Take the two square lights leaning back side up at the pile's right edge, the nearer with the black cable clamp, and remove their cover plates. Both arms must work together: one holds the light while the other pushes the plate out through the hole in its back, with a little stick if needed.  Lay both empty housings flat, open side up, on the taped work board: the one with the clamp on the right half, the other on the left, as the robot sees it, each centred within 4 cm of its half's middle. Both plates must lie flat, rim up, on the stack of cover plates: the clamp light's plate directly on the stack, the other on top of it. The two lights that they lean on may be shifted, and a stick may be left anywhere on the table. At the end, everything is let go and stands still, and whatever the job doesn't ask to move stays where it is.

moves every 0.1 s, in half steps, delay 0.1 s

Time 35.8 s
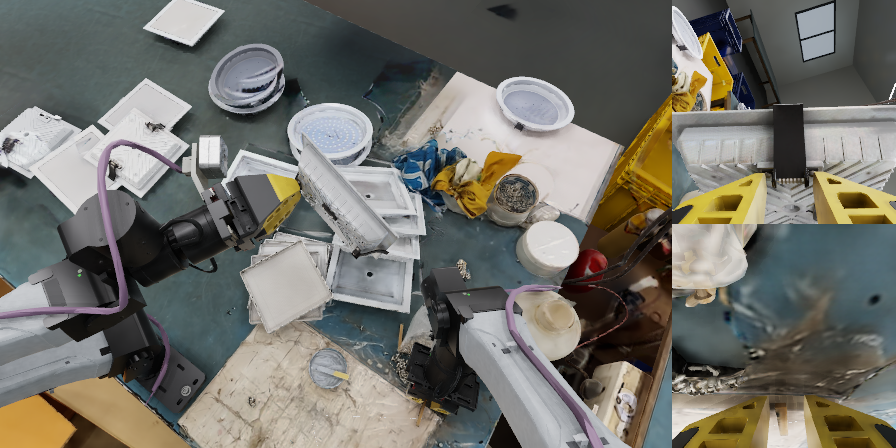C563 R534673263490594467592497462017 L486601317588490546502403474024

R500496496 L468406478523500453490
R500496496 L468410478521500457490
R500498496 L469412477519500458490
R498496497 L467416476518500461490
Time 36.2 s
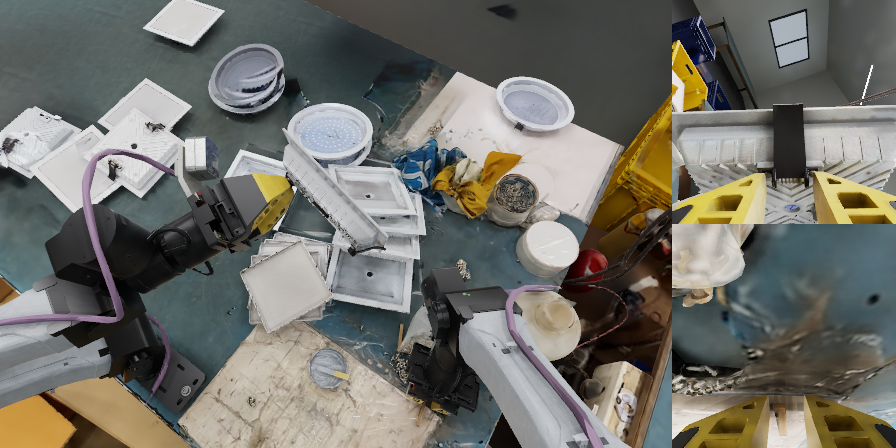C563 R534674263490594467592496462017 L484596315586477545491405469024

R499496498 L467420476516500462490
R499496498 L469424479516500465490
L473430483515500467490
L476434487513500471490
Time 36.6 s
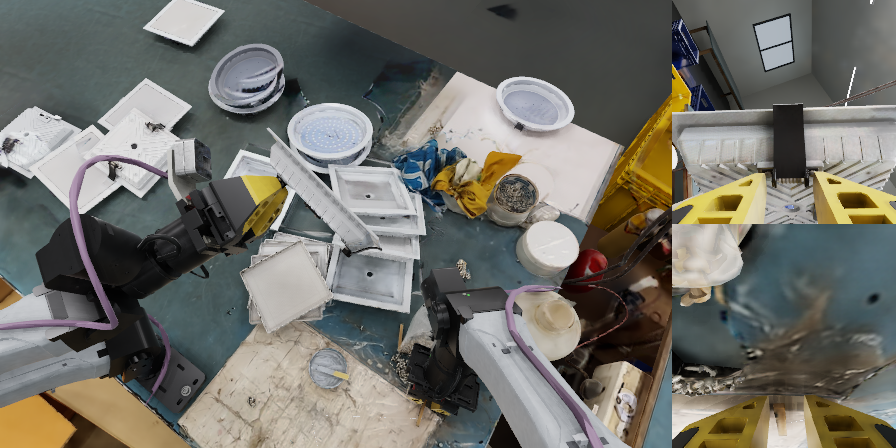C563 R534674263490594467592496462017 L483594313585471544486407467024

L477438489512500474490
L478438487510500475490
L478440487510500475490
L479444489511500477490
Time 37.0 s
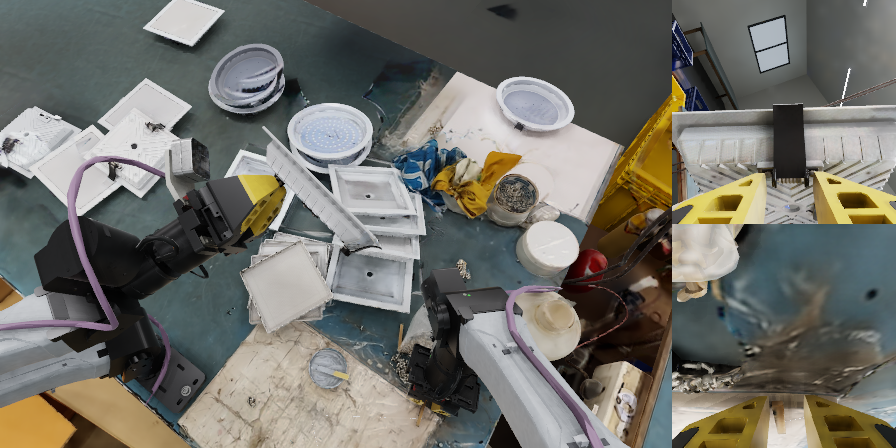C563 R534673262490594467592496462017 L482593313584469544483408466024

L482452490509500480490
L488464491508500486490
L492476495504500491490
L496486498
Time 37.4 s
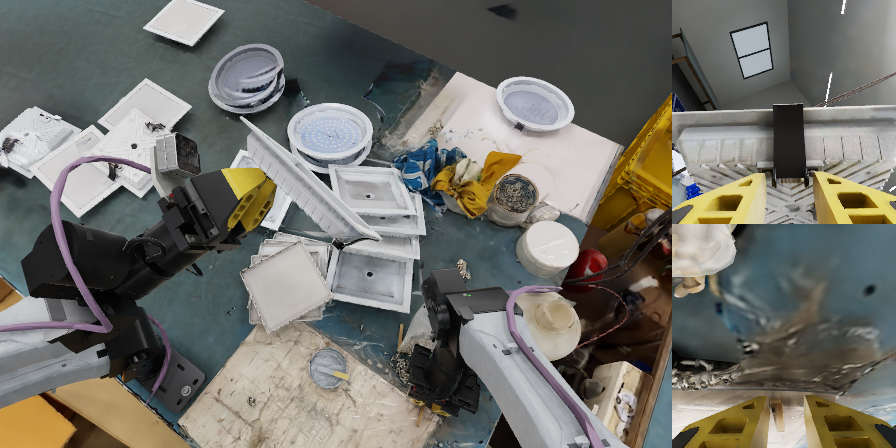C563 R534673262490594467592496462017 L480587312581460542475411462024

L499494498
hold
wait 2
R500472507511500503500
R497444511521500504500
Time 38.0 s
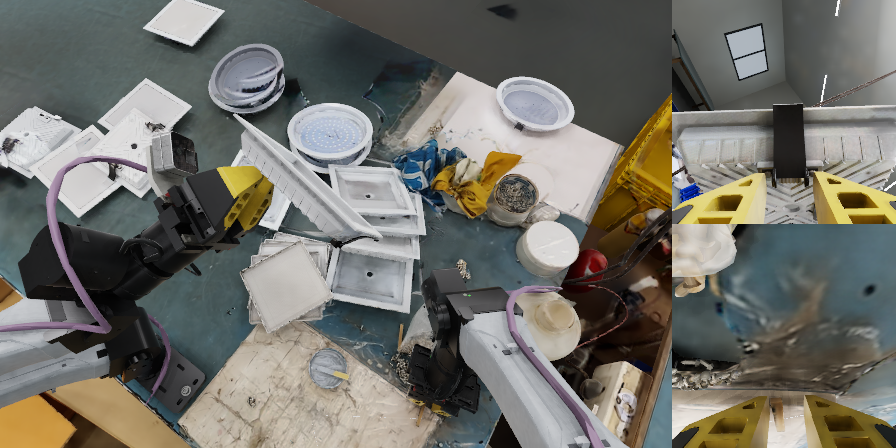C563 R534673262490594467592497462017 L480586312581459542474411462024

R491426538526500515517
R482426563525500522517
R477446582518498529509
R477462589514496534500
